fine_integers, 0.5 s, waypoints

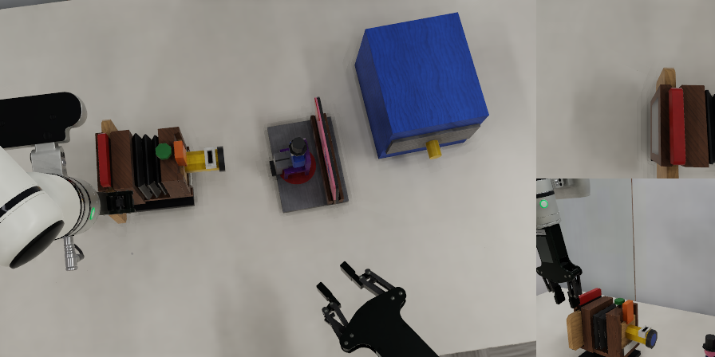R 233 -67 170, 82 52 -24, 54 -84 0, 29. L 366 192 152, 22 -1 -98, -3 -100 0, 33. Camera 168 24 921, 26 -4 -97, -14 -99 0
23252,-6720,16962,-21403,-6307,-16856,2941,36618,19159,15159,31176,-502,3487,3258

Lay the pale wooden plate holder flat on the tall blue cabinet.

23256,-6716,16970,-21397,-6303,-16852,2948,35696,19113,14206,31111,-560,4004,3310
